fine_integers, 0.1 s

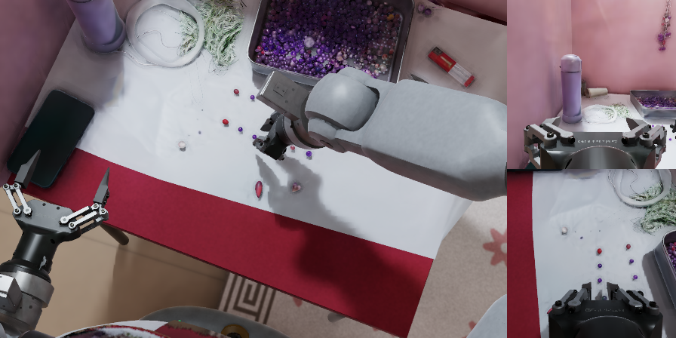R 423 36 32, 8 39 -92, 98 -19 0, 24. L 276 267 156, 97 5 -22, 5 -100 0, 102. Camera 86 -59 1147, 24 8 -97, 30 -95 0
42337,3572,3185,-21980,-18138,-4518,2447,27611,26655,15613,-24285,-594,-19401,10180

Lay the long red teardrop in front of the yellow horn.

41364,2953,3142,-18427,-21240,-3778,2500,27601,26651,15589,-24288,-596,-19398,10180
